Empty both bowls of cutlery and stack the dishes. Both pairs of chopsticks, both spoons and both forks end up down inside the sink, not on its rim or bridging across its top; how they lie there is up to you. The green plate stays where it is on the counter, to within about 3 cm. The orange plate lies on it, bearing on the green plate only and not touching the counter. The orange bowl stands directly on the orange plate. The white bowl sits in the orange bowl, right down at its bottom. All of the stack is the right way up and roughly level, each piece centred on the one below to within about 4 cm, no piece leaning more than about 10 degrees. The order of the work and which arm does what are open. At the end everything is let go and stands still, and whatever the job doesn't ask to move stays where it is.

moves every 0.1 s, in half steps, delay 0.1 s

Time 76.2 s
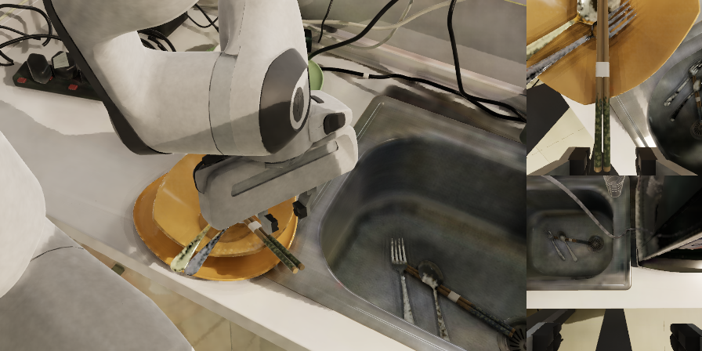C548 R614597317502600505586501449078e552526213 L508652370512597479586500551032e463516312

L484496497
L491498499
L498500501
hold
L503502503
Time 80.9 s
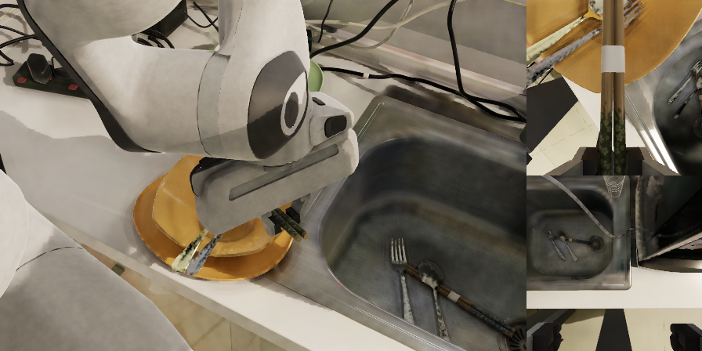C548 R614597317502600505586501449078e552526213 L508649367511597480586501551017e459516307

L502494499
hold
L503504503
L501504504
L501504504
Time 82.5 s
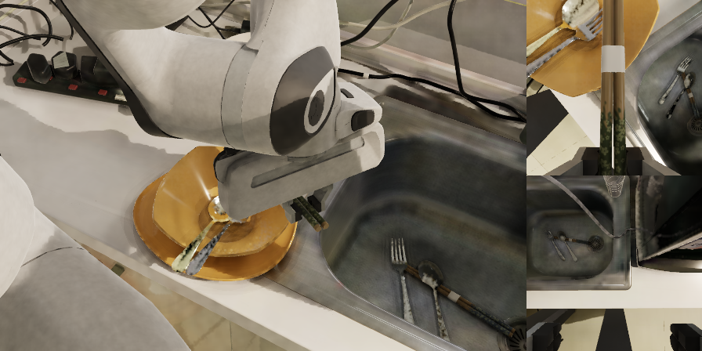C548 R614597317502600505586501449078e552526213 L518649372507599486591499541017e465517312

L595544554511534503500
L593548554511532501500
L590552553511530501500
L588556552511528501500
L585560548511528501500
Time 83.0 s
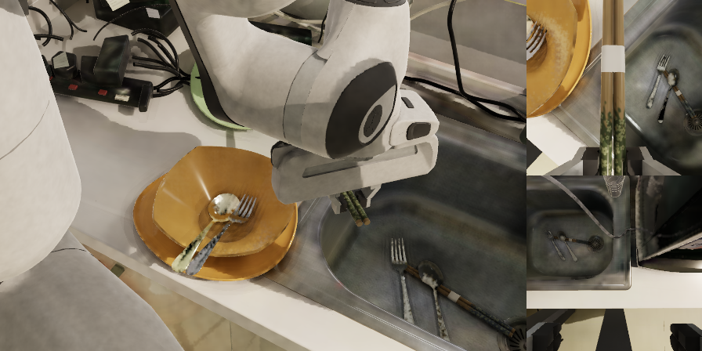C548 R614597317502600505586501449078e552526213 L533656380502600492597500524017e479520326

L584564547511526501500
L581568543511526501500
L579572542511526501500
L575576539511526501500
L571580538513526502500
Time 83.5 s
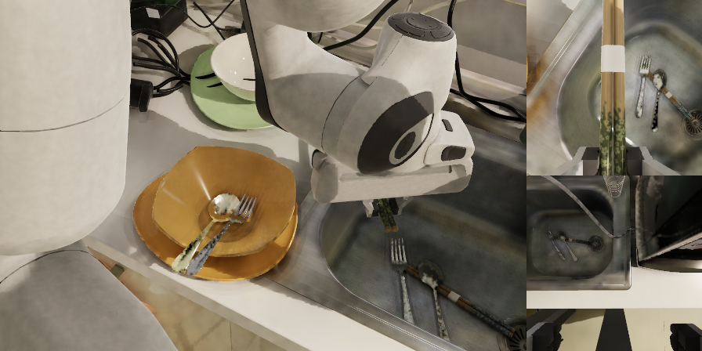C548 R614597317502600505586501449078e552526213 L545668386500600497600500508017e493528338

L563584534511520501500
L560588531508512499500
L554592525506506500500
L549594522506504500500
L542596518506502500500
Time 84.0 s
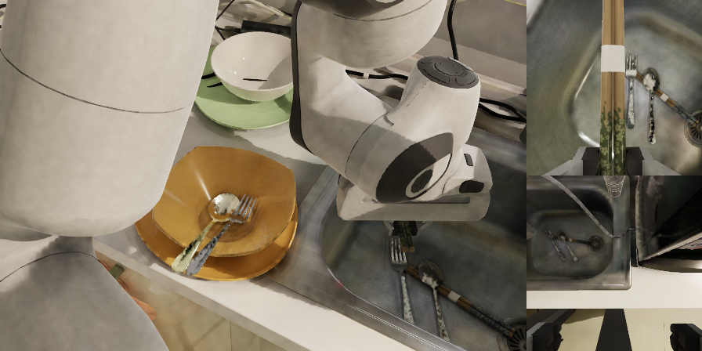C548 R614597317502600505586501449078e552526213 L555686389499600499600501499017e506542347

L538596515506500500500
L537594511506500498500
L539594511506500498500
L544592507506500498500
L550590505506500498500
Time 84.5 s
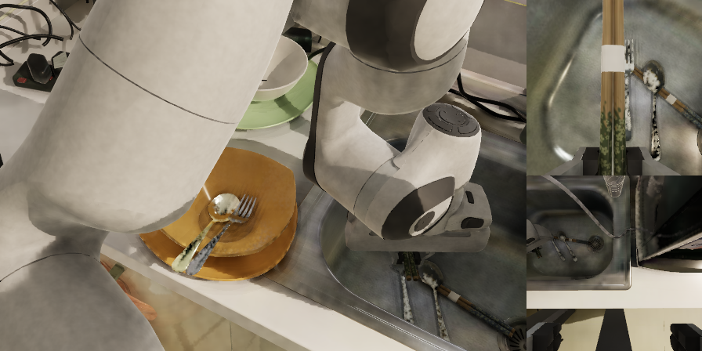C548 R614597317502600505586501449078e552526213 L559704388499600499600501499017e516556352

L559586500508500498500
L566584498508500498500
L568576497508500498500
L567568500508498498500
L558554504508498498500
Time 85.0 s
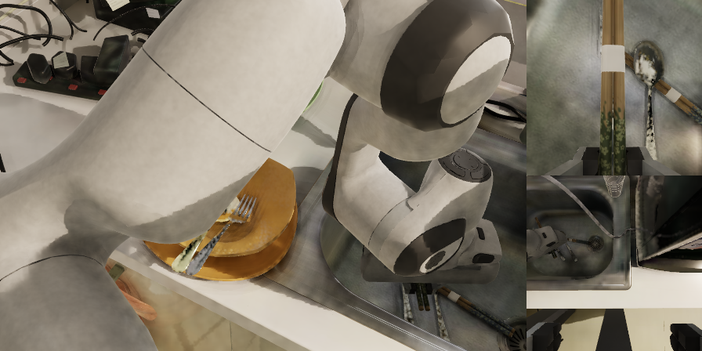C548 R614597317502600505586501449078e552526213 L568718384499600499600501498017e523569354

L547544508508498498500
L538536513508498498500
L531528513508498498500
L526524515508498498500
L522520516508498499500
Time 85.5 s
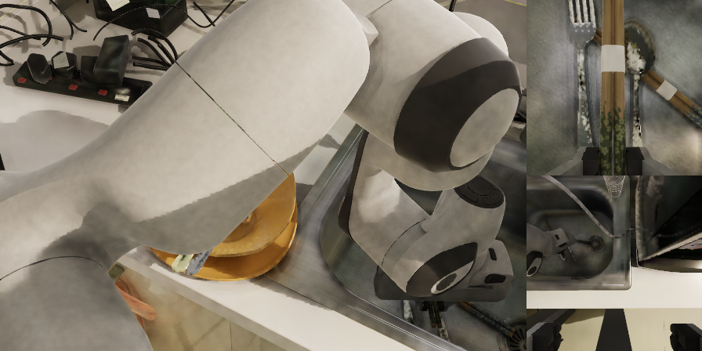C548 R614597317502600505586501449078e552526213 L572725383499600499600501498017e527577353

L519518515508498499500
L519516515508498498500
L519516513506498498500
L518510515506498498500
L517506513506498498500
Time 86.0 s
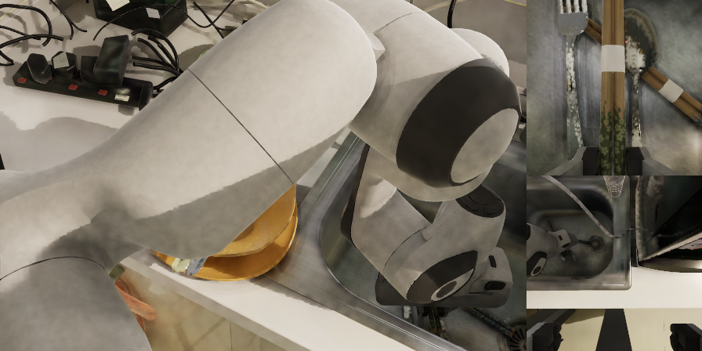C548 R614597317502600505586501449078e552526213 L572729383499600499600501498017e528580353

L517502513506498498500
L515500514506498498500
L515498514506498498500
L514496512506498498516
L514496512506498498516
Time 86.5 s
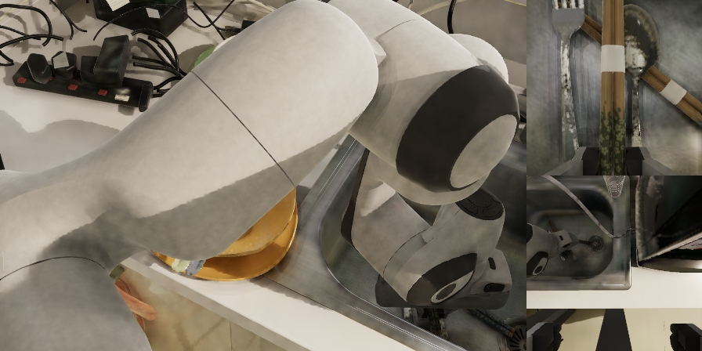C548 R614597317502600505586501449078e552526213 L572730383499600499600501498021e528582353

L514494512506498498511
L512496511506500498500
L509498508
L504500505
hold
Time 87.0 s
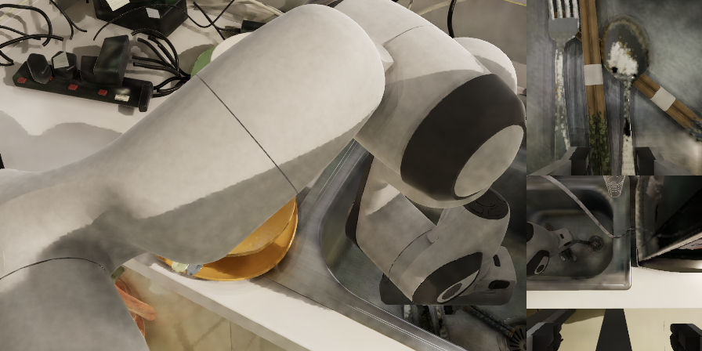C548 R614597317502600505586501449078e552526213 L575729384499600502600501500030e529582352

hold
hold
hold
hold
hold
